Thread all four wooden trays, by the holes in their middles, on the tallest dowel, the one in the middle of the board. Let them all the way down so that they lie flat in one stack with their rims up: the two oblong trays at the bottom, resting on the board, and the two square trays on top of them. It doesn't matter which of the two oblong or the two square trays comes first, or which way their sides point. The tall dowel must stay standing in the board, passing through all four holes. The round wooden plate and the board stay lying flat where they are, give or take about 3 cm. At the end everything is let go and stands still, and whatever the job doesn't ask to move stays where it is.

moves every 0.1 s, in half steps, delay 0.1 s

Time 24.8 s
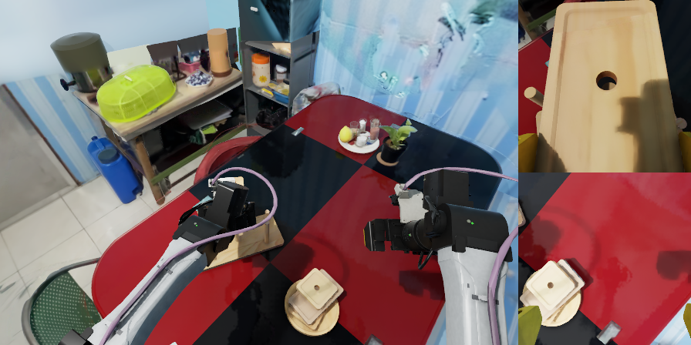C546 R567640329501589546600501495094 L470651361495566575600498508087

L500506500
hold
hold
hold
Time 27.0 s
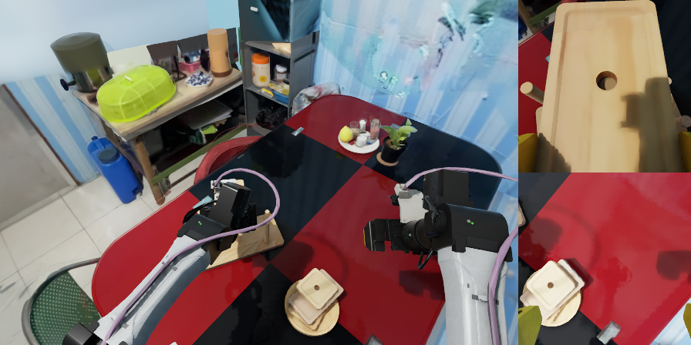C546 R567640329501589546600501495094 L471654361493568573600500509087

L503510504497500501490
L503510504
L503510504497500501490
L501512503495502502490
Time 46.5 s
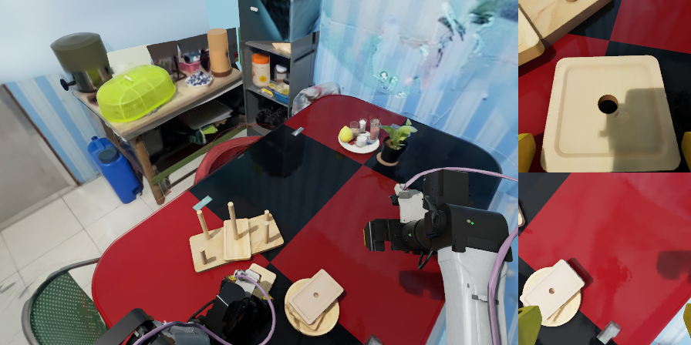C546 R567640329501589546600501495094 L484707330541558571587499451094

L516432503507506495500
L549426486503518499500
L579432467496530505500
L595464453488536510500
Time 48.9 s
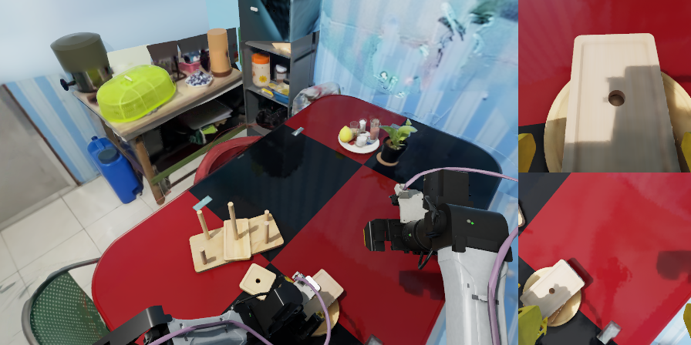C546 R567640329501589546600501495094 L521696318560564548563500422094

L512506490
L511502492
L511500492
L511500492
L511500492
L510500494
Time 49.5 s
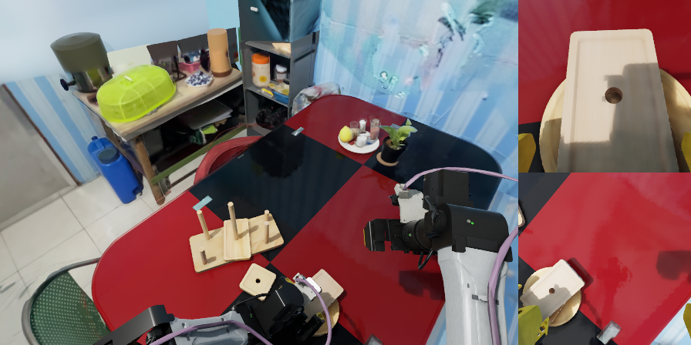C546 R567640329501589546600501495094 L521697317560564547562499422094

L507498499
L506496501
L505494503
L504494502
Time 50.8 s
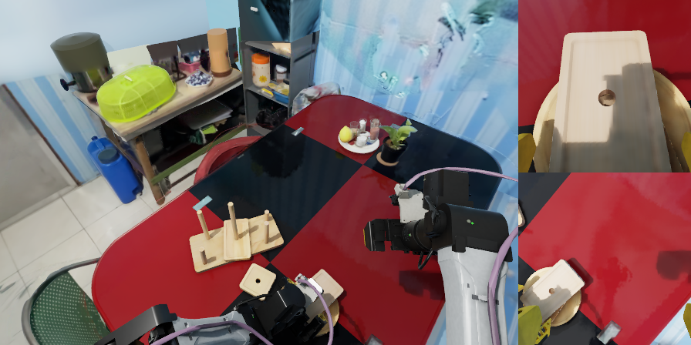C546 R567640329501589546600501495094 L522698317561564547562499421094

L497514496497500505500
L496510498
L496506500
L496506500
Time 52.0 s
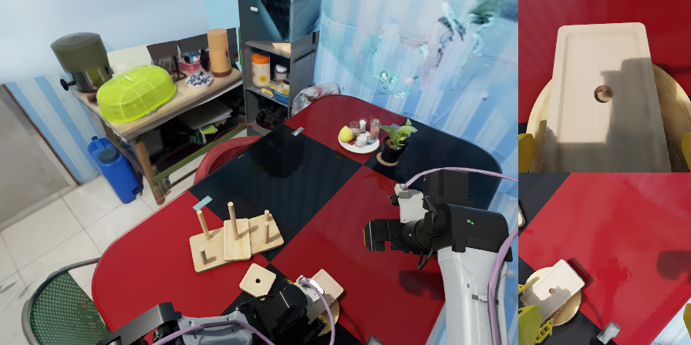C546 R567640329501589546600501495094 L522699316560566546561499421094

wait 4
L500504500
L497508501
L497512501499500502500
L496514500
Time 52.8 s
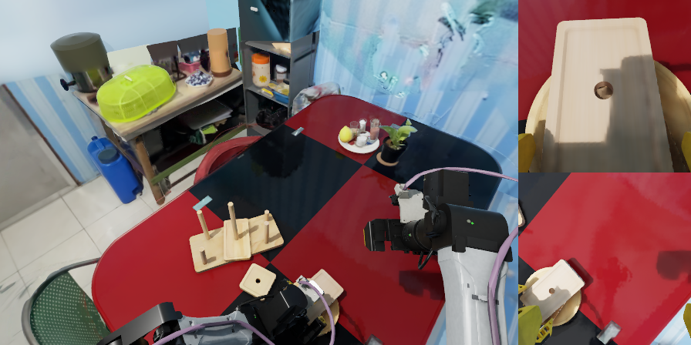C546 R567640329501589546600501495094 L522700316559567545561499421094

L496514500501500503500
L496512498501500503500
L498510499
L498508499
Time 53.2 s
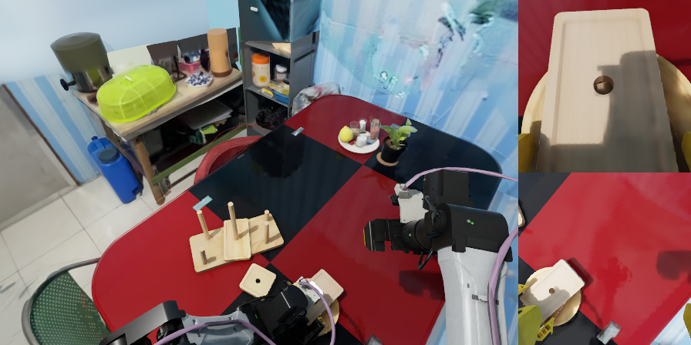C546 R567640329501589546600501495094 L522702316558568545561499421094

L497504501
hold
hold
L500502500500502500460
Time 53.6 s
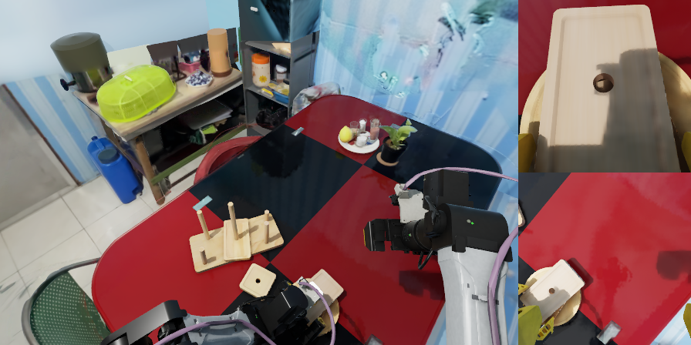C546 R567640329501589546600501495094 L522702316558569544561500421094

L500502500500500500460
L500502500500500500460
L500502500500500500460
L498502499500500500460
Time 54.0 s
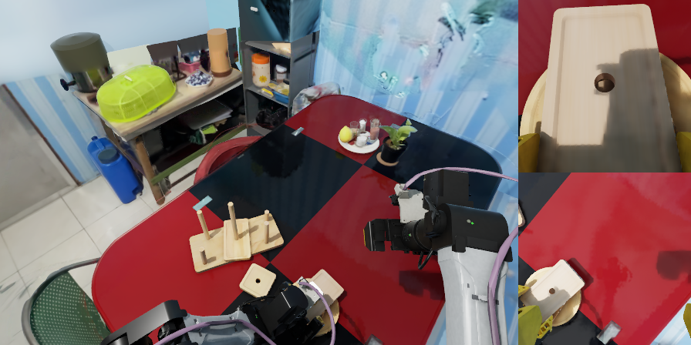C546 R567640329501589546600501495094 L522702316558569544561500421085

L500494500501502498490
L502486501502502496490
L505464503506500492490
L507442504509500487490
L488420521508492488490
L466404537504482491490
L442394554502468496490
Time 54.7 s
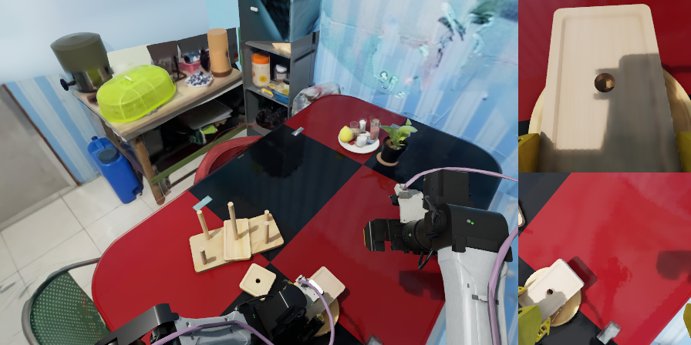C546 R567640329501589546600501495094 L521697317559566546562499422085

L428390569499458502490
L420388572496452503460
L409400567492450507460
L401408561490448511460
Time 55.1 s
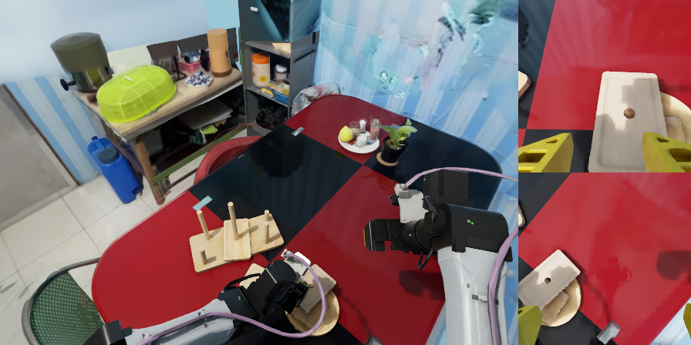C546 R567640329501589546600501495094 L513679328552562558576498435035

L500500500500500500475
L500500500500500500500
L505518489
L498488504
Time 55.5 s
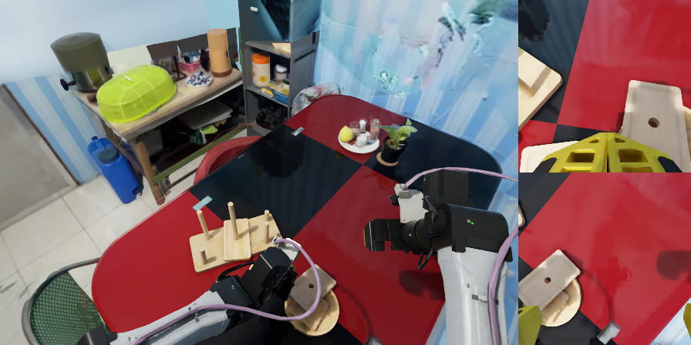C546 R567640329501589546600501495094 L509675332546564562581498442000

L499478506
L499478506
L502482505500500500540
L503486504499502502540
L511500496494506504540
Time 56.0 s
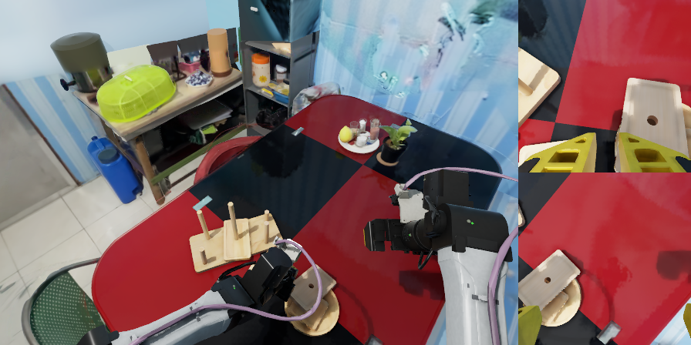C546 R567640329501589546600501495094 L509675332546564562581498442027

L514518489490510506540
L524544478483516512540
L534556472480520513529
L528542476484516510513
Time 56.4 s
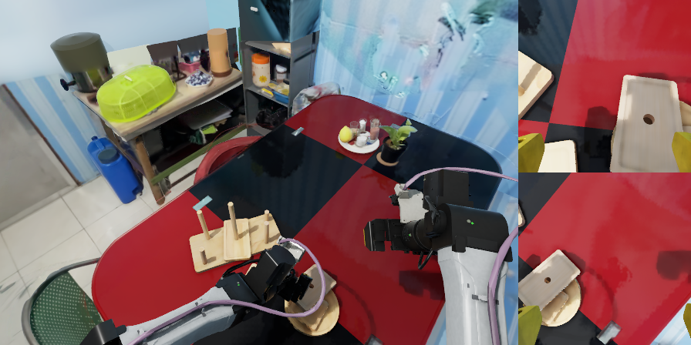C546 R567640329501589546600501495094 L511678332546568557579498439086

L528536474484518510505
L531528473485518508500
L532526476487518509500
L527530473487518509500
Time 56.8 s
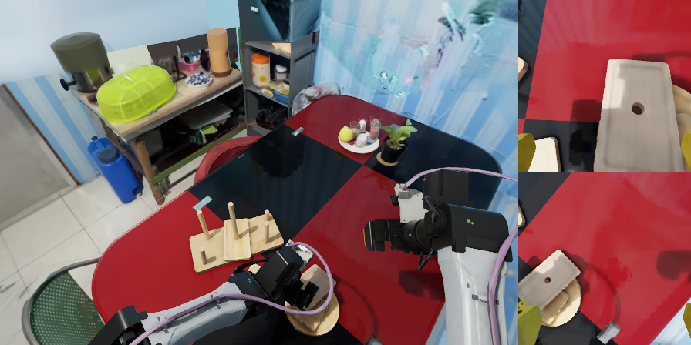C546 R567640329501589546600501495094 L516685330546574548575496434094

L520526474487518509500
L514516480490514506500
L512512484494512504500
L509512487496510503500
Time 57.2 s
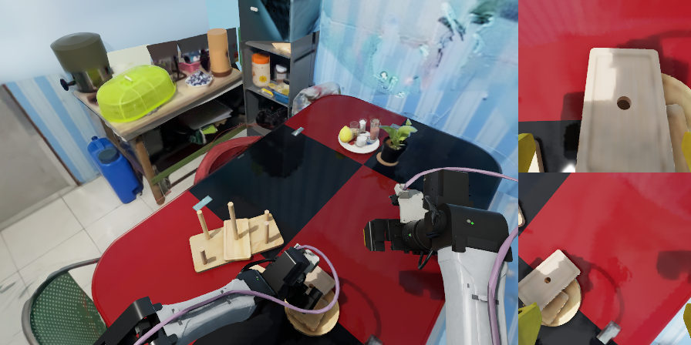C546 R567640329501589546600501495094 L518689328547578542571495430094

L509514487496508503500
L507516486496508505500
L507516486496506505500
L506514487496506505500
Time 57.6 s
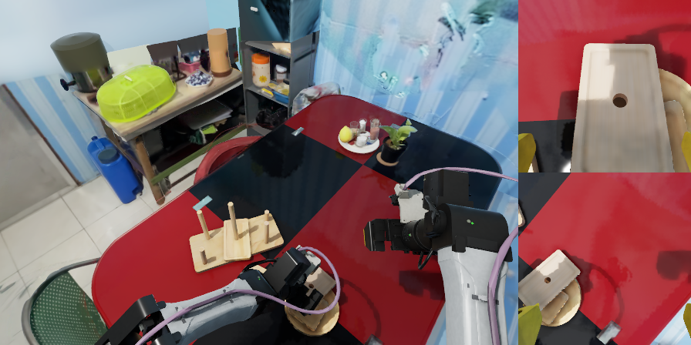C546 R567640329501589546600501495094 L519691327547579539569495428094

L506512487496506503500
L506512487498506504500
L505508489498504504500
L504508491
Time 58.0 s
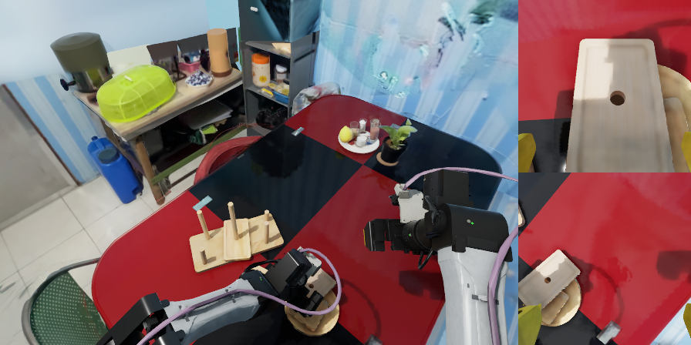C546 R567640329501589546600501495094 L519692326546580538569494428094

L502506492
L501504494
L501504494
L501504494
L501504494
L500502496
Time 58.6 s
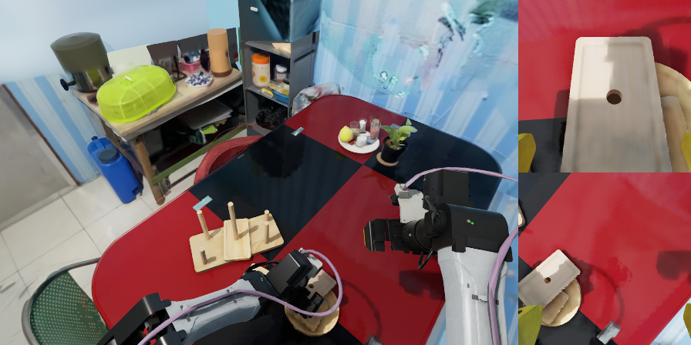C546 R567640329501589546600501495094 L520692325546580537568495427094

L499502497
hold
hold
hold
hold
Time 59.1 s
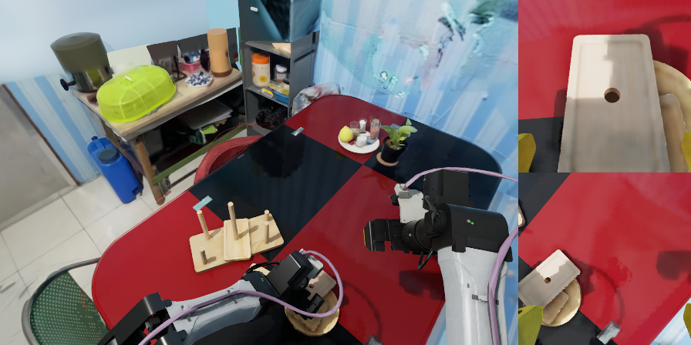C546 R567640329501589546600501495094 L520693325546581537568495427094

hold
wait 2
L503502499
L504508497499502502500
L503514495
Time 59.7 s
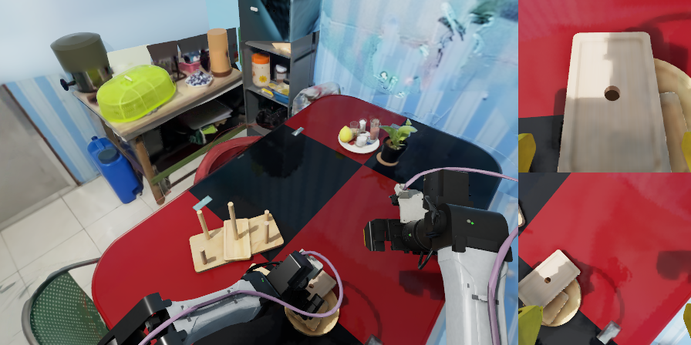C546 R567640329501589546600501495094 L519693325546581536568495427094

L503516495496504503500
L502510496
L502512496
L500512496
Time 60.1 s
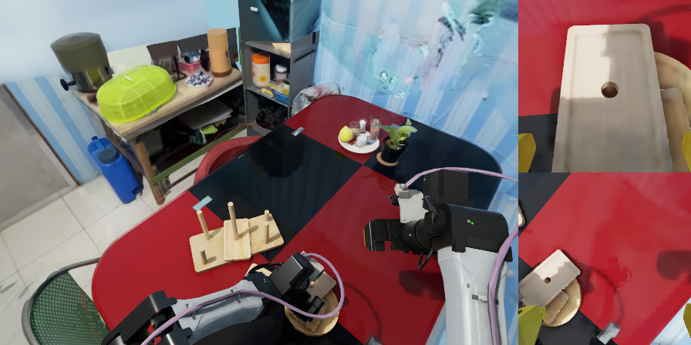C546 R567640329501589546600501495094 L520695324544583535567495426094

L501514494497502501500
L501516494
L501514494
L500510496
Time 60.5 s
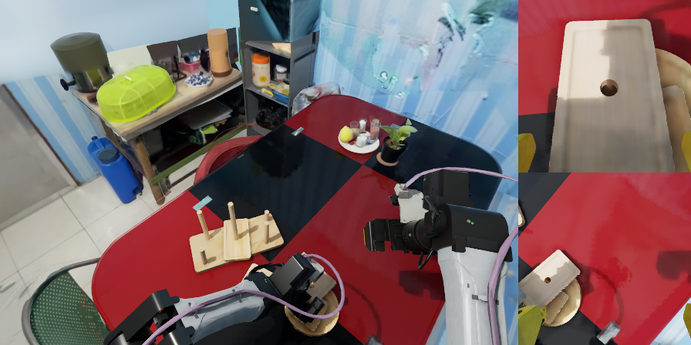C546 R567640329501589546600501495094 L520697324544583534567496426094

L502506496
L502506496
L502506496
L502506496
L500506496
L497506496
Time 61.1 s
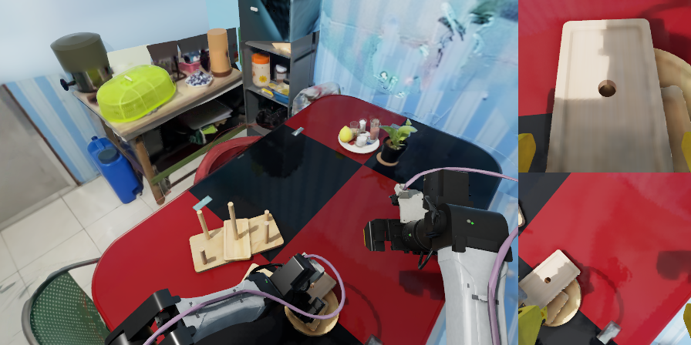C546 R567640329501589546600501495094 L520697324544583534567495425094

L497506496
hold
hold
hold
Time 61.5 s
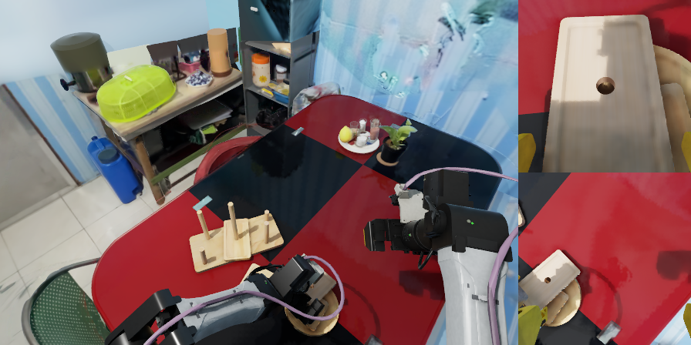C546 R567640329501589546600501495094 L520698323544583534566495425094

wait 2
L498504499499500502500
L498510499
L498514499498500504500
L498518499497500505500
L498518499
L500514500498500504500
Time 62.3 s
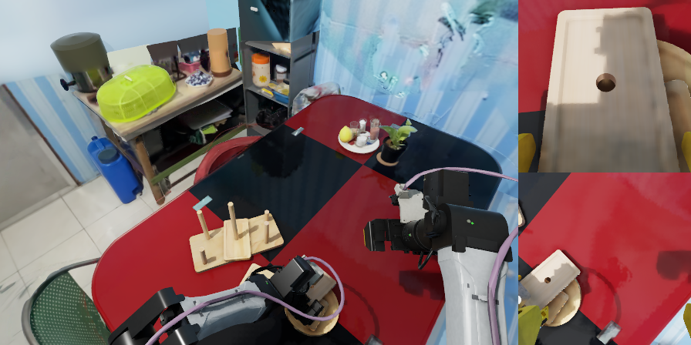C546 R567640329501589546600501495094 L520700323543584533566495425094

L500508500
L500504500
hold
hold
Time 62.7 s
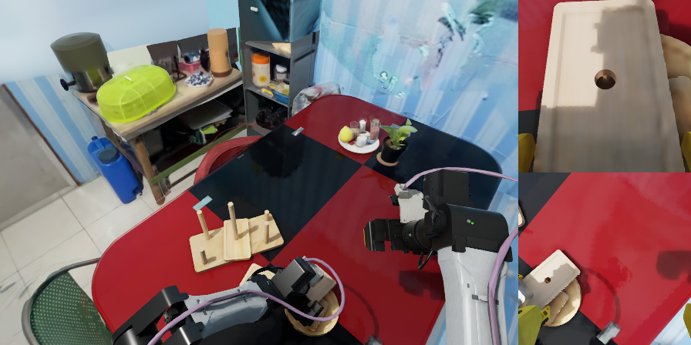C546 R567640329501589546600501495094 L519701323542585532566495425094

L500500500499500502460
L502500501499500502460
L502500501499500502460
L500500500499500502460
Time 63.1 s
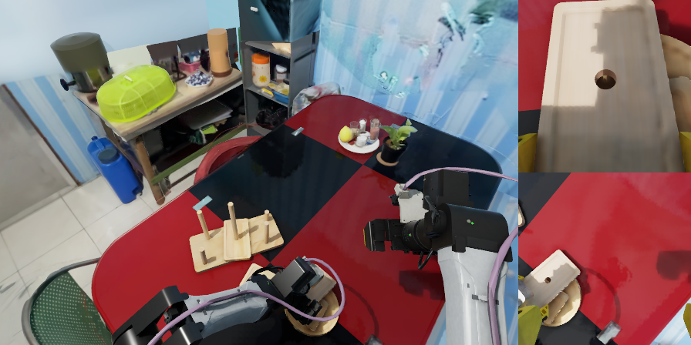C546 R567640329501589546600501495094 L520701323542585532566495425085

L499500502499500502460
L499492502504500500490
L499484502508500497490
L499464502516500490490
L501446503524500483490
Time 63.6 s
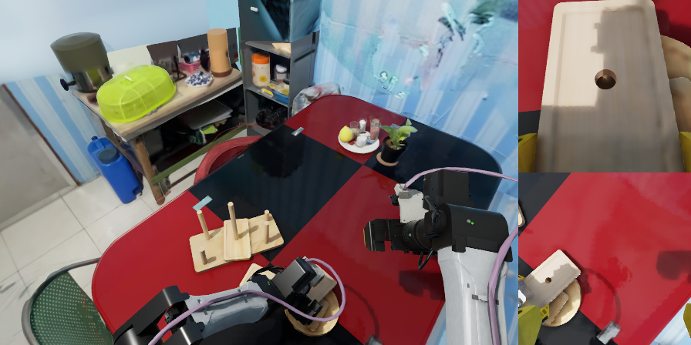C546 R567640329501589546600501495094 L520701323542585532566496425085

L485420517531490477490
L476398535536482471490
L459378560536468473490
L447372572530460475490
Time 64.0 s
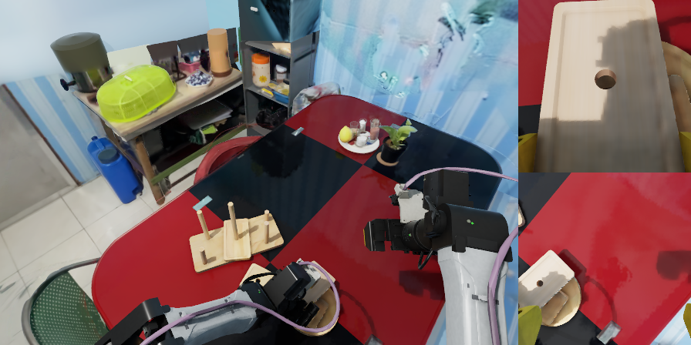C546 R567640329501589546600501495094 L517694322546579541567499426085

L430372579522450482490
L421372579514446489490
L419368574508446493490
L415368569507448495490
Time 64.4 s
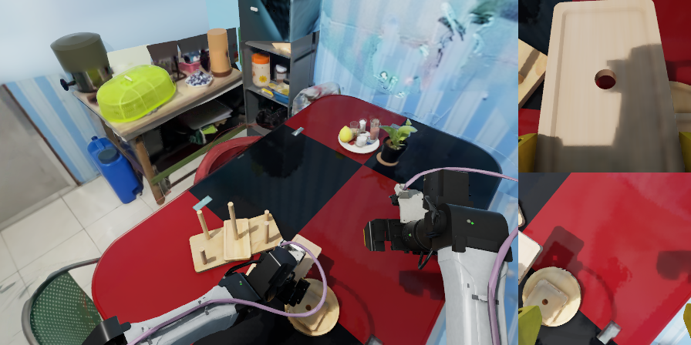C546 R567640329501589546600501495094 L508678332541571557581501441085

L405376562505448494490
L398384557504448495490
L394390557506446496490
L391394558507446495490
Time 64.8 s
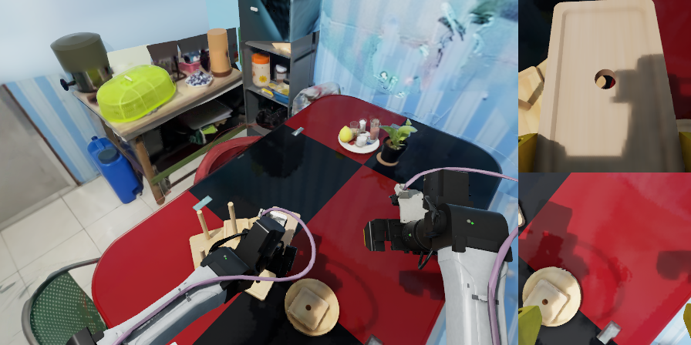C546 R567640329501589546600501495094 L497661343527569567593500462085

L395416555507448495490
L399442551506454496490
L414464544503460499490
L426482537503466499490
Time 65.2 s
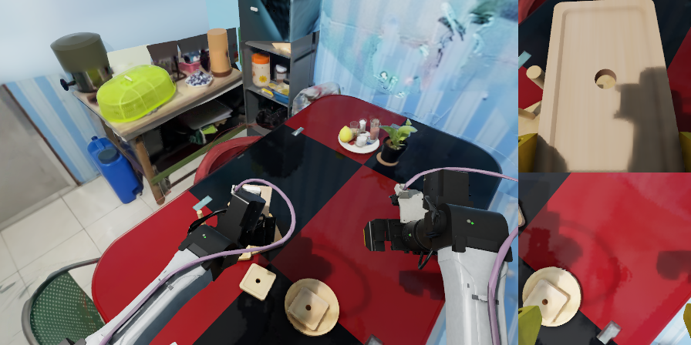C546 R567640329501589546600501495094 L483649352512567573599499485085

L438484534506472496490
L446484529509476495490
L456484525511480496490
L467490522512484495490
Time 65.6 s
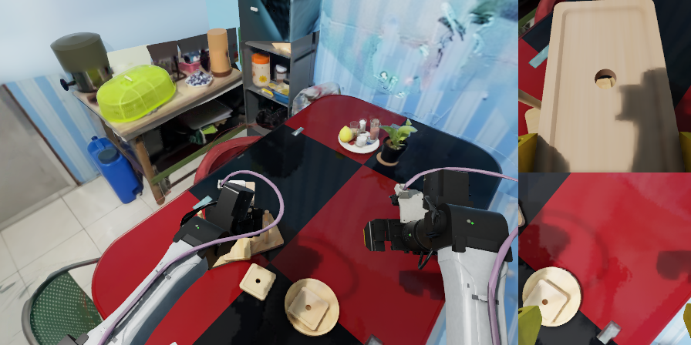C546 R567640329501589546600501495094 L475650356503568573600500496085

L472494520512486495490
L476496517512488495490
L480494517512490495490
L483490516511490496490
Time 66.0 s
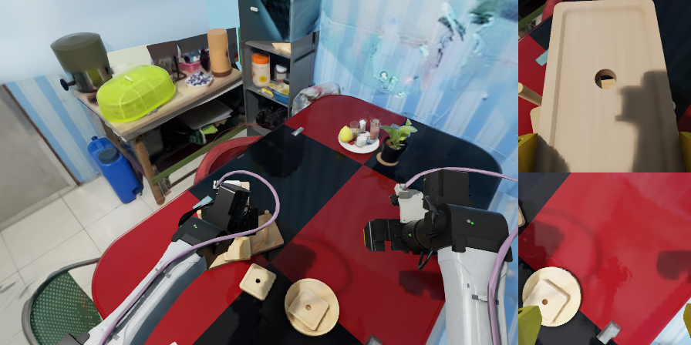C546 R567640329501589546600501495094 L473652358500568573600500500085

L485488517511490496490
L485490517509490495490
L483492516508490497490
L483494516508490497490
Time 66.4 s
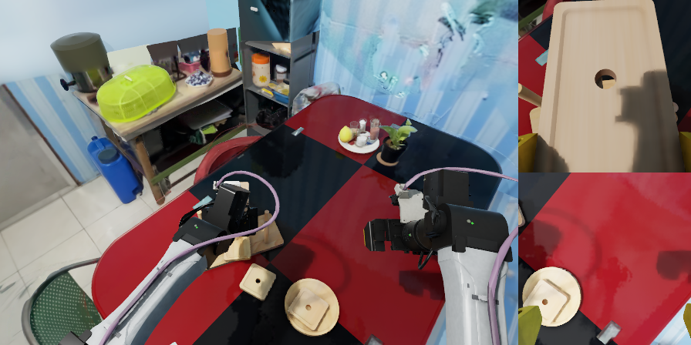C546 R567640329501589546600501495094 L472653358500568573600500500085

L484492514508492497490
L485488513508492497490
L485488513508492497490
L488486512508492497490
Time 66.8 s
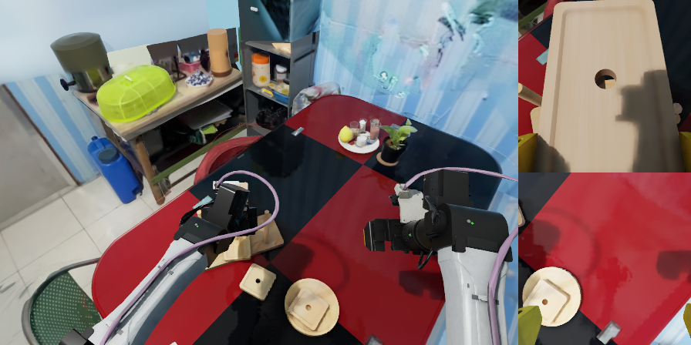C546 R567640329501589546600501495094 L472654359499569572600500501085

L488486512511492496490
L488484510511492496490
L488484510511492496490
L491486505508494497490
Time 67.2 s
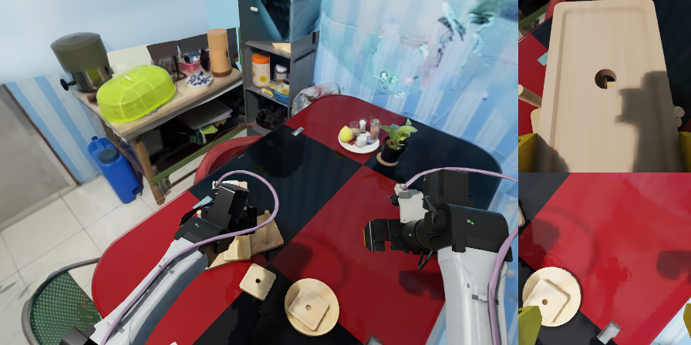C546 R567640329501589546600501495094 L472654360498568573600500502085

L495486502505496498490
L496490498
L497490496
L499492497
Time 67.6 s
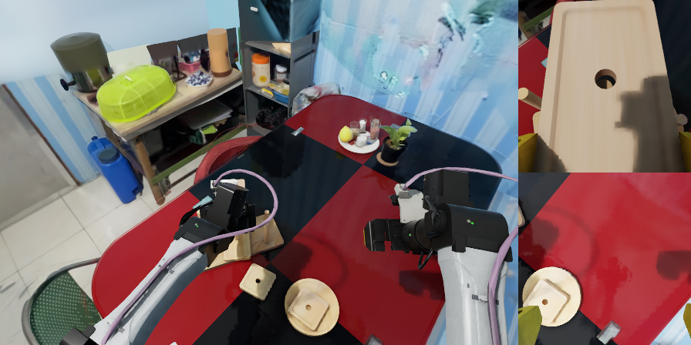C546 R567640329501589546600501495094 L471653361497566575600499505085

L499494497
hold
hold
hold
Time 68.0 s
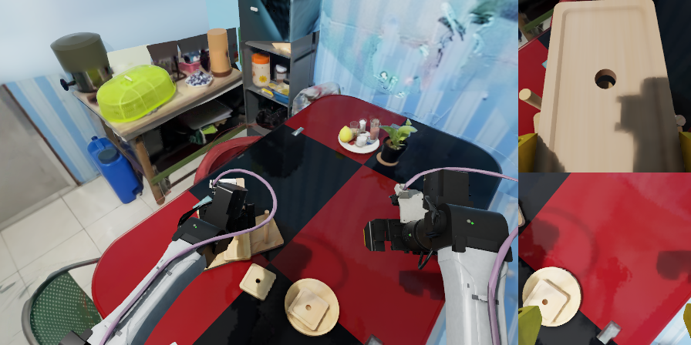C546 R567640329501589546600501495094 L471652360497566575600499505085

hold
L501506498
L499512497497502501490
L499512497
L500508500
L502504501
L503504499
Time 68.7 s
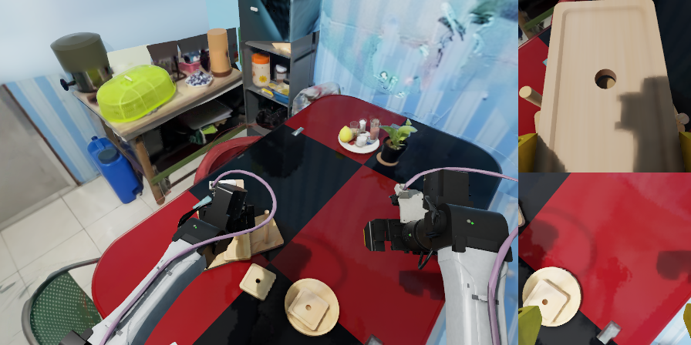C546 R567640329501589546600501495094 L470653360497566575600499505085

L504504500
L504502500
L504504500
L503504499
L503502499
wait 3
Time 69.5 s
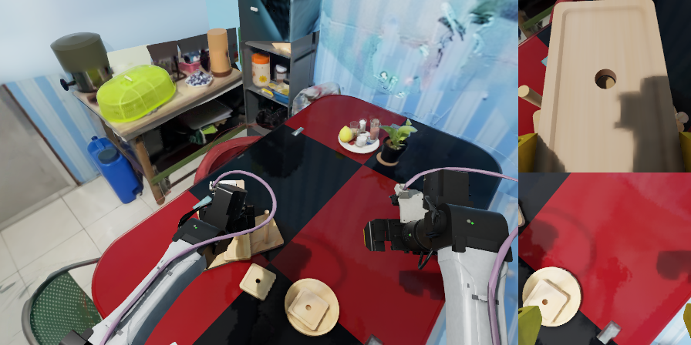C546 R567640329501589546600501495094 L470653360497567574600499504085

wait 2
L499500502
L496502503
L496502503
L496502503
hold
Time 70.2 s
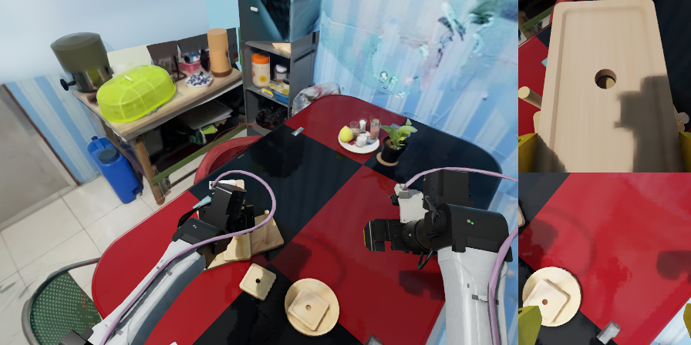C546 R567640329501589546600501495094 L470653360497567575600499504085

hold
hold
L500504500
L500504500497498501490
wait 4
L502506501
L501510503496498503490
L503514504
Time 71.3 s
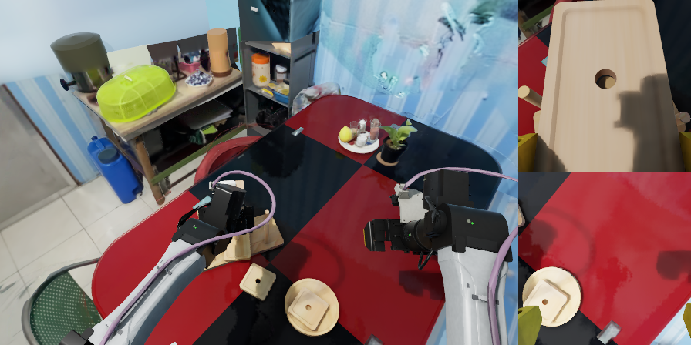C546 R567640329501589546600501495094 L470654360497567574600499504085

L502518505494498504490
L502520505494500504490
L502520505494498504490
L503514504
